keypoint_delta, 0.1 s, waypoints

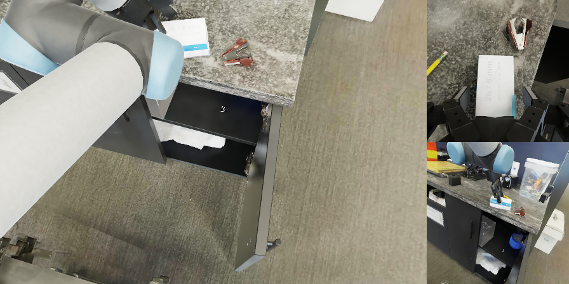R -72 647 422, 44 89 10, 12 5 -99, 73. Camera 1075, 0 95 32, 100 0 0

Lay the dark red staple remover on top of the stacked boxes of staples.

R504474499500501496499500504
